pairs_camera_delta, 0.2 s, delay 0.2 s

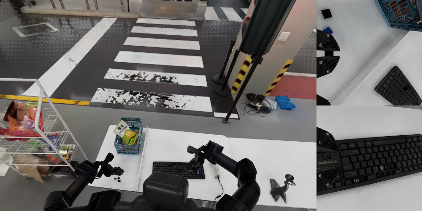R 260 500 1264, -40 72 56, 15 -55 82, 24. L -290 527 1238, 61 39 69, 59 34 -73, 9. Camera 1332, 2 -69 -72

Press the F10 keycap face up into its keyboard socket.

R: position x=-60 y=-10 z=-17 rotation rx=-4.8 ry=-4.2 rz=+10.4 grip=+1 | L: position x=+33 y=-21 z=-14 rotation rx=-1.4 ry=+6.7 rz=-8.9 grip=-9
